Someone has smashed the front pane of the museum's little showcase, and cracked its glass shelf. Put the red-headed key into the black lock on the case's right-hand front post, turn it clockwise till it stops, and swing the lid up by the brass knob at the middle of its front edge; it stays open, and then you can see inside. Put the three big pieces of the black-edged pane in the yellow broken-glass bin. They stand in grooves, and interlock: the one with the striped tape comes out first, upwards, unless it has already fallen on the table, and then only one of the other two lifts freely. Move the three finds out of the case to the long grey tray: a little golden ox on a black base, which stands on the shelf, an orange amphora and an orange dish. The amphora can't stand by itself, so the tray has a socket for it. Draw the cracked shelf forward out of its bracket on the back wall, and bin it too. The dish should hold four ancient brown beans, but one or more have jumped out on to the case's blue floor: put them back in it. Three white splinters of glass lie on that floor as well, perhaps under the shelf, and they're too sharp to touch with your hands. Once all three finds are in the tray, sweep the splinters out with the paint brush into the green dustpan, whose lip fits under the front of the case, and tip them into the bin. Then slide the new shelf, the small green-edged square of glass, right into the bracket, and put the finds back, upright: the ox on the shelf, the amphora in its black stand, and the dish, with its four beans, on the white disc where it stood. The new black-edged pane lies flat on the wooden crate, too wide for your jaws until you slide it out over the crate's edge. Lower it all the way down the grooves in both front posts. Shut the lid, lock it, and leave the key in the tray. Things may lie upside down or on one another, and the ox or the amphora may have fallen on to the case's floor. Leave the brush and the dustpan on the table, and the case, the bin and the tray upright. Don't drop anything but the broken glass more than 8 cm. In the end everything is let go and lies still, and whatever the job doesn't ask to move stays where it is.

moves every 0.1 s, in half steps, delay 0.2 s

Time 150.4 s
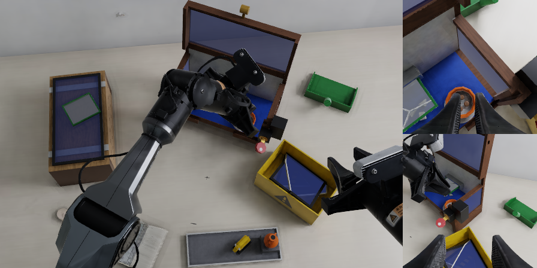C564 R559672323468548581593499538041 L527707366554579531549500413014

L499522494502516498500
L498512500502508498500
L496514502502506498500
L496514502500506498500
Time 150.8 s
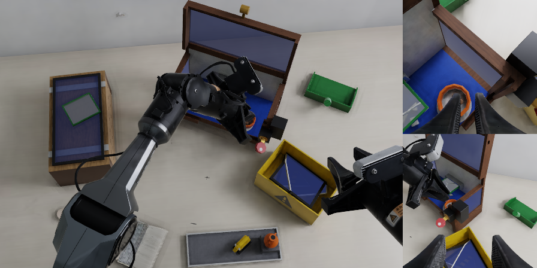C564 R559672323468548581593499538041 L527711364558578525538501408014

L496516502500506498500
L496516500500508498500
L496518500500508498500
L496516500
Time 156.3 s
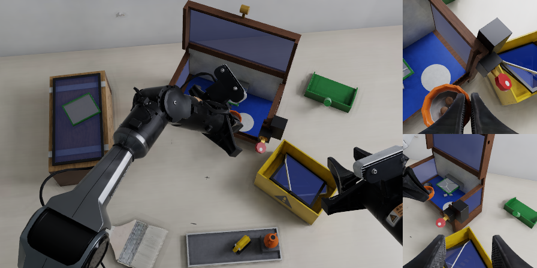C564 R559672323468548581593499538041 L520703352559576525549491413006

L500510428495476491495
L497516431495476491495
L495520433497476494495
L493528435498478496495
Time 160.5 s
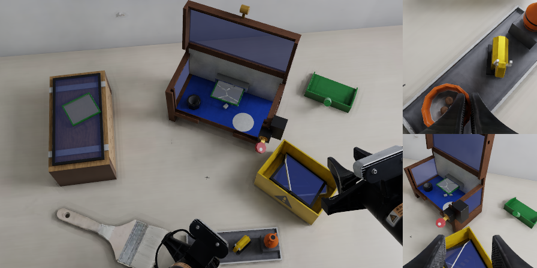C564 R559672323468548581593499538042 L510734298540577549576501435006

L502504500
hold
hold
hold
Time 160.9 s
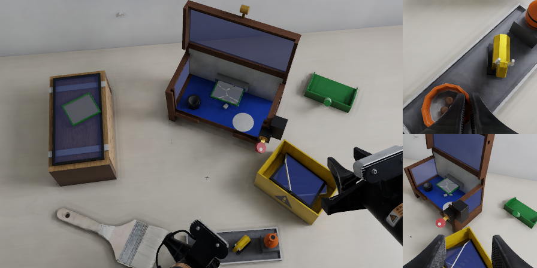C564 R559672323468548581593499538042 L510735298541576550576501435006

L500502498500502500514
L500502498500502500508
hold
hold
hold
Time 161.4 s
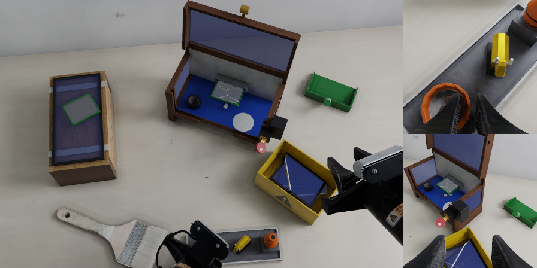C564 R559672323468548581593499538042 L510735298541576550576501435015

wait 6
L490468495
L483436490
L488436521504496498510
L498452552507492495510
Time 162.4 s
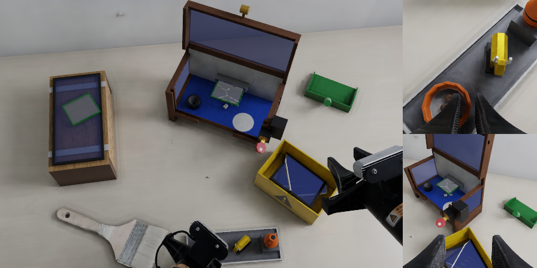C564 R559672323468548581593499538042 L509733298541576550576502435014

L508466579509490493505
L513470570509492493500
L513474570509494493510
L514476576509492493510
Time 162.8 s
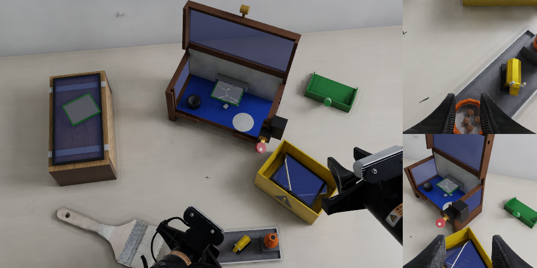C564 R559672323468548581593499538042 L508726305540574554578503438023

L515474588511492491505
L514476572509494493500
L512476574509492493511
L514474580511492491511
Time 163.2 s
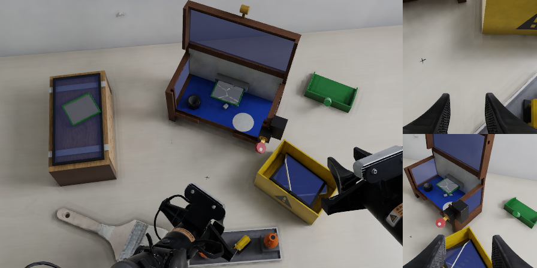C564 R559672323468548581593499538042 L509724317539570559581503442032

L513470590513490491505
L510472574511492493500
L510470575513492493511
L511468584513492491511
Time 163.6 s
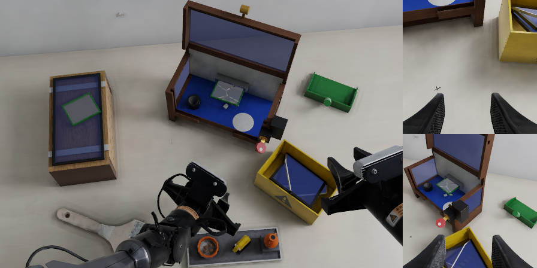C564 R559672323468548581593499538042 L511723328539567564584503446043

L510466596515490492506
L510468577513492493500
L510468577513492493510
L509468581513492491510
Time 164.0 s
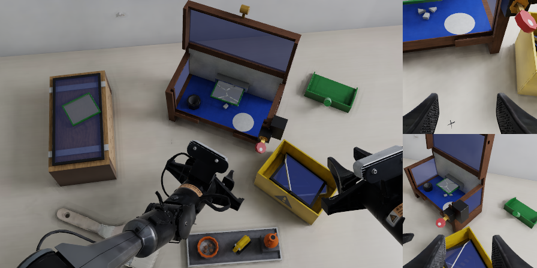C564 R559672323468548581593499538042 L512720341538562568586503450053

L508466593513490491505
L506470575511490493500
L506468575511492493511
L508468579511490493511
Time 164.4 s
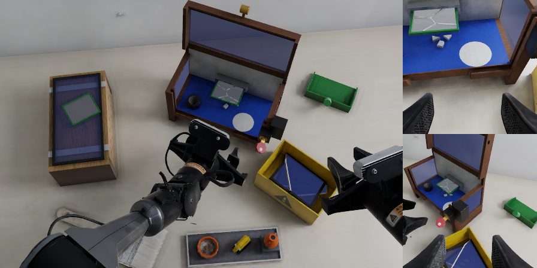C564 R559672323468548581593499538042 L513718353536557573589503454062

L507468583511490491505
L505472569511492493500
L504474559509494495509
L505474551507494495509
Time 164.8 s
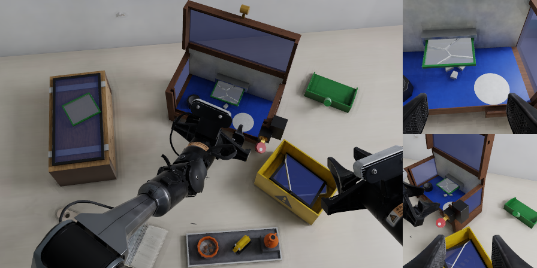C564 R559672323468548581593499538042 L514715365534552578591502459072

L505474547507496495505
L504476539507496495500
L505478533504498496500
L503478528504498496500
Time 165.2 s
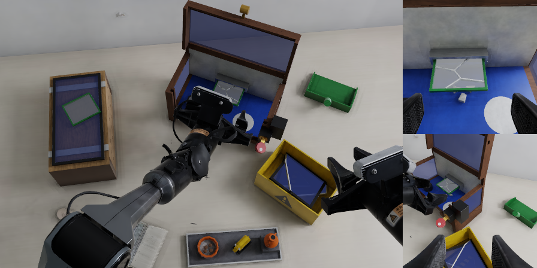C564 R559672323468548581593499538042 L515714373533549581592502462081

L503478526
L503478525504498496500
L503478525504498496500
L504478523
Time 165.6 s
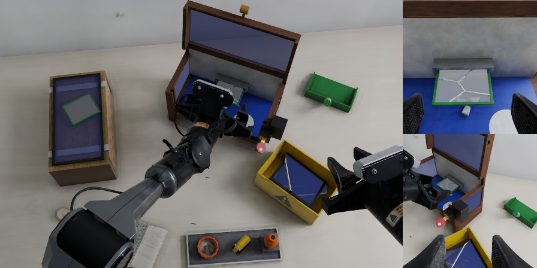C564 R559672323468548581593499538042 L515714376532548582593502463081

L502480516
L501480512
L501482508
L503482508
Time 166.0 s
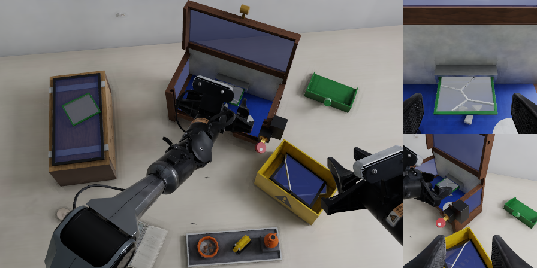C564 R559672323468548581593499538042 L515713379531547583593502464081

L503482506
L503480506
L501484506
L502488504
L500490502
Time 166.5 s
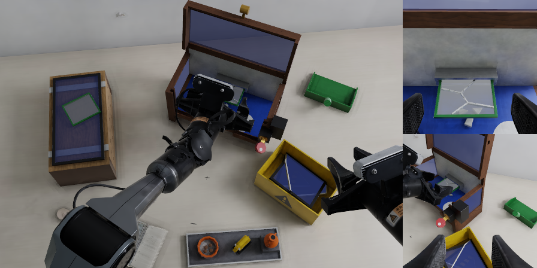C564 R559672323468548581593499538042 L516712379532546583593501464081

L502494500
L500496500
L500496500
L500496500
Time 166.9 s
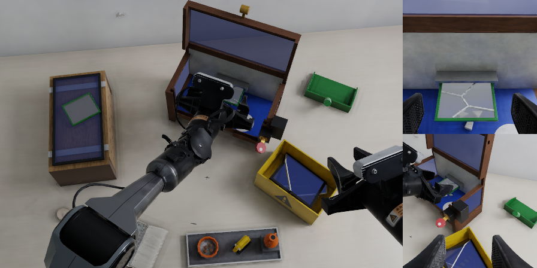C564 R559672323468548581593499538042 L516712380532546583593501464081

hold
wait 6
L503512508
L506524515
L506532517
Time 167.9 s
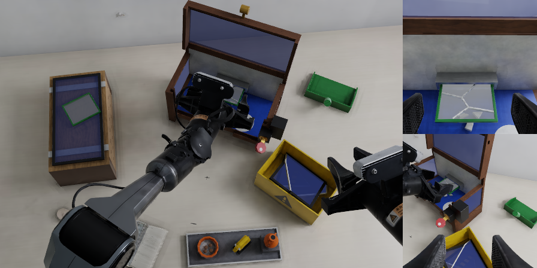C564 R559672323468548581593499538042 L516711380532546583593501464081

L506538515
L503532510
L503526510
L503524510
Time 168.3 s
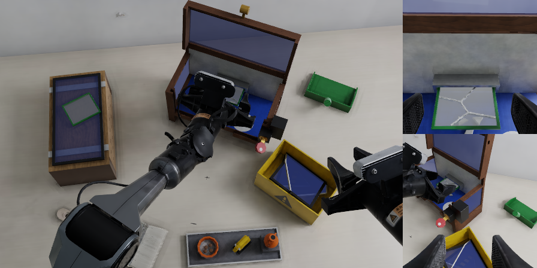C564 R559672323468548581593499538042 L517714382532545583593501464081

L503528510
L503530510
L503528508
L501522506
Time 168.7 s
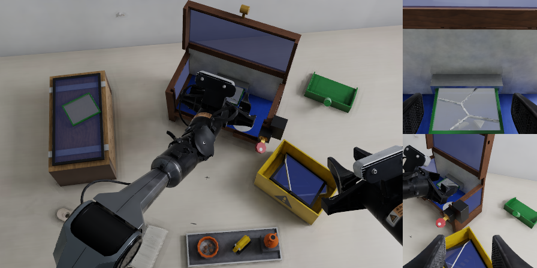C564 R559672323468548581593499538042 L517716384532545583593501464081

L502518502
L500514500
L500514500
L500514500
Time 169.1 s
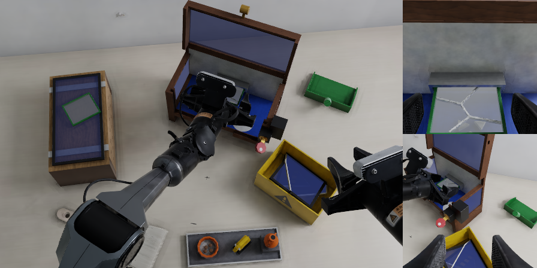C564 R559672323468548581593499538042 L517717385532545583593501464081

L500514500
L500512500
L500508500
hold
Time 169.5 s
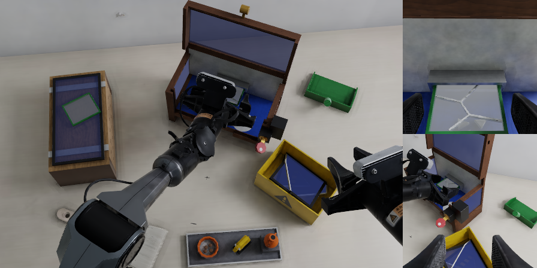C564 R559672323468548581593499538042 L517719385532546583593501464081

hold
L500498500502500498494
L500498500502498498494
L500500500502498500488
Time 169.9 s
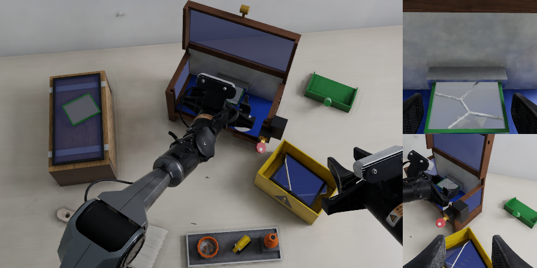C564 R559672323468548581593499538042 L517719384532546583593501464080

L498502500500498502488
L498502500500500502488
L500502498500500500488
L500502498500500500494
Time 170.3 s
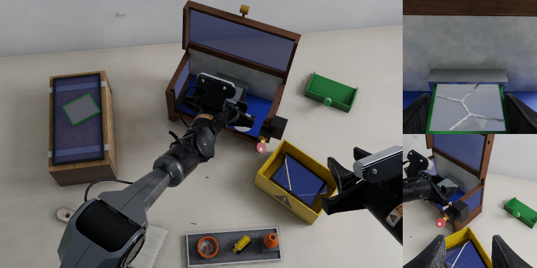C564 R559672323468548581593499538042 L517719385532545583593501464066

L500502498500500500494
L500502500500500500494
L500502500500500500504
hold
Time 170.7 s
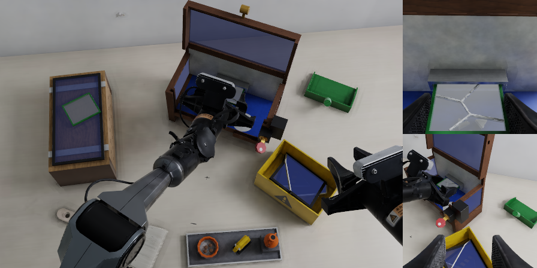C564 R559672323468548581593499538042 L517719385532545583593501464066

hold
L504498496
L507494493
L505494490
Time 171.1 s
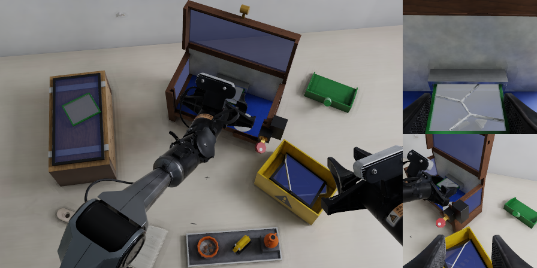C564 R559672323468548581593499538042 L517719385532545583593501464066

L501494490
L498496486
L496496481
L493496473
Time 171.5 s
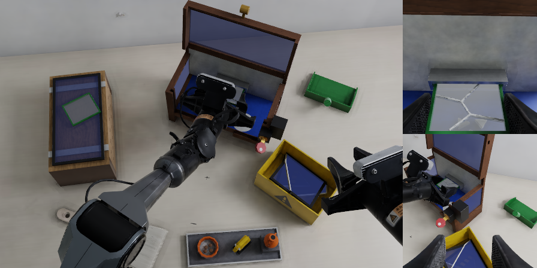C564 R559672323468548581593499538042 L517719385531545584594501465066

L491496469
L490494465
L488492461
L488462442500506498500
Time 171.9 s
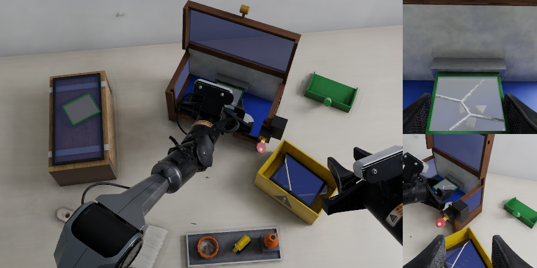C564 R559672323468548581593499538042 L515720380531546583594501465066

L488436426500508496500
L495406413497514494500
L500390405493518491500
L505386400489520491500
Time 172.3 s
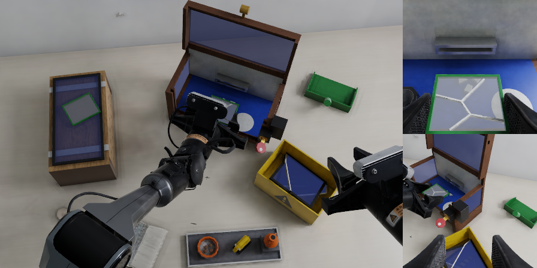C564 R559672323468548581593499538042 L512716370533548581593500462066

L503390394487522493500
L508402388484524496500
L511410382480526498500
L519418377475530503500
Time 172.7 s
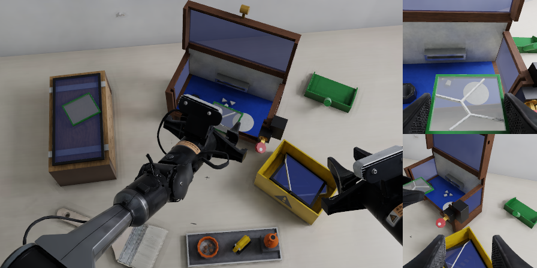C564 R559672323468548581593499538042 L513698354543550575588494453066

L525424376473532507500
L541440402470528517500
L558448428469526523500
L565476473475514527500
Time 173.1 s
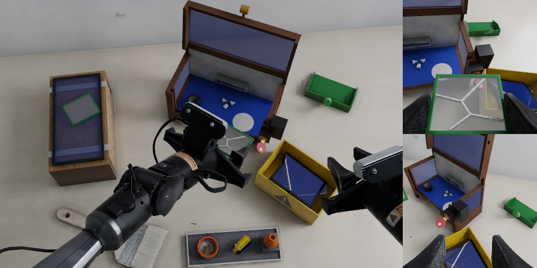C564 R559672323468548581593499538042 L516685335553561559580488441066

L566510505479506530500
L566534523483498528500
L560552526487496527500
L556556524492494521500
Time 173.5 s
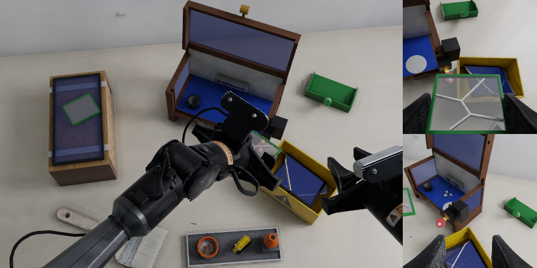C564 R559672323468548581593499538042 L528681331549574546576490435066

L554556524496494520500
L538536516497496512500
L537540510499496510500
L540546506501496510500
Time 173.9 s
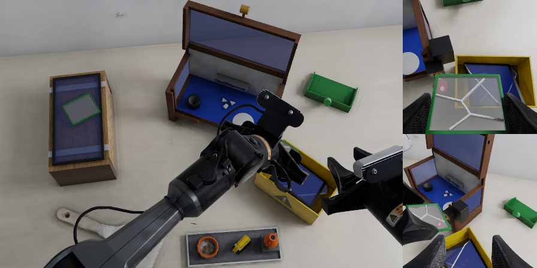C564 R559672323468548581593499538042 L537692336537582543578497438066

L543552509501496510500
L546562501501498510500
L545566497503500508500
L537552496503500506500
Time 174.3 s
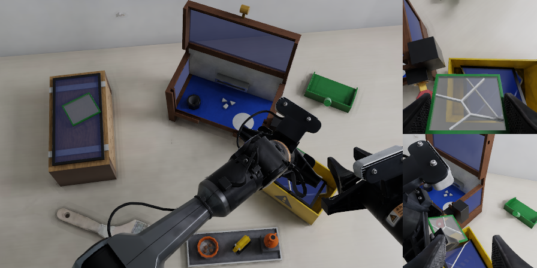C564 R559672323468548581593499538042 L544702338531584544580502439066

L534546498
L532536501
L528530503504500498500
L524522503
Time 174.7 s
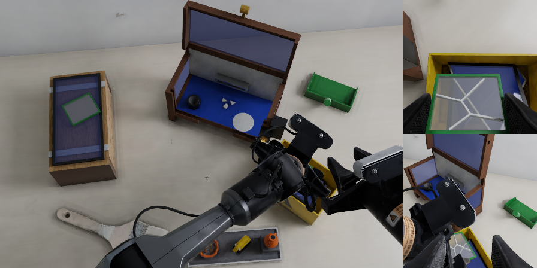C564 R559672323468548581593499538042 L549714336527586544579506439066

L518518502
L514512501
L510508501
L506510501
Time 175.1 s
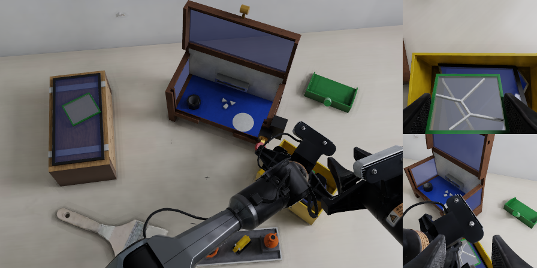C564 R559672323468548581593499538042 L552720337526585545579507440066

L504514498
L502516498
L502516498
L502512498
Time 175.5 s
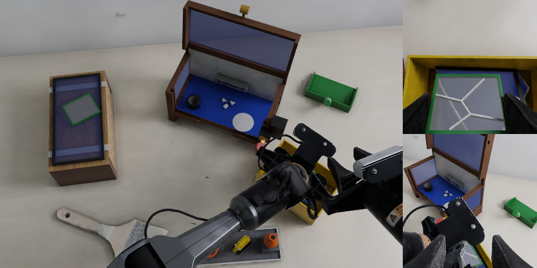C564 R559672323468548581593499538042 L552722337527585546580507440066

L504506498
L504500496
L502498498
L502496498
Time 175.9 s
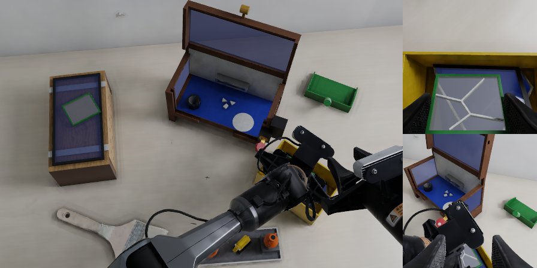C564 R559672323468548581593499538042 L552724337527585546580507440066

L502496498
L502496498
L502496498
L502496498
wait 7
L500498500500500502514
L500498500500500502513
L500498500500500502508
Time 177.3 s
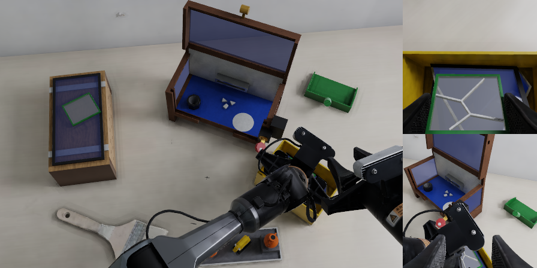C564 R559672323468548581593499538042 L553724337527585546579507440068

hold
L496504500
L498506500
L498504500
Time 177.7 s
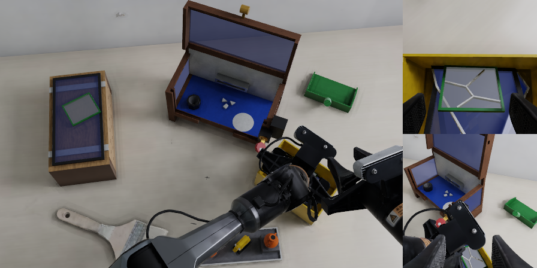C564 R559672323468548581593499538042 L553723337527585546579507440077

hold
L500504500
hold
hold
hold
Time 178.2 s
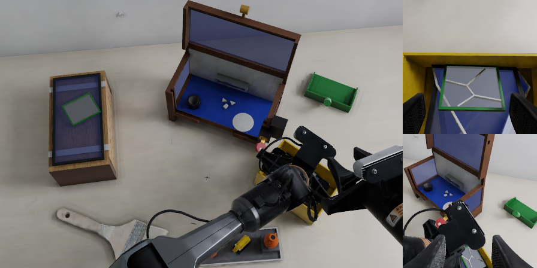C564 R559672323468548581593499538042 L553723337527585546580507440077

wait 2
L496470502
L494440503
L494436503
L485426508502498496500
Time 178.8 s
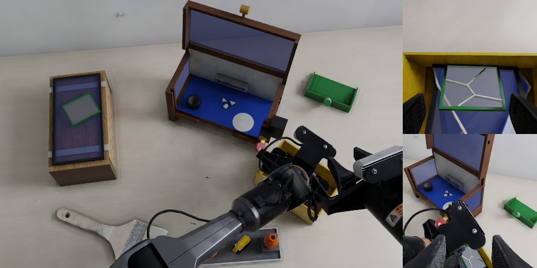C564 R559672323468548581593499538042 L552722337526585546579508440077

L474420515503498494500
L463416522503496494500
L470436519
L466436518502496496500
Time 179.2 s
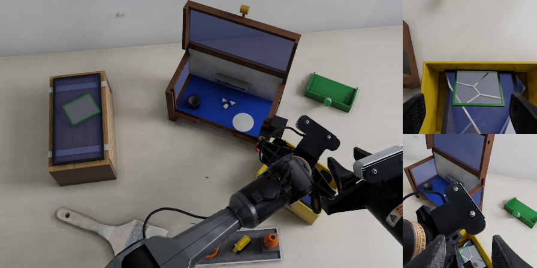C564 R559672323468548581593499538042 L551712338526584547579509440077

L462432518502496496500
L454422519502496496500
L464434518503496494500
R512506515505502490500 L458436516503496494500
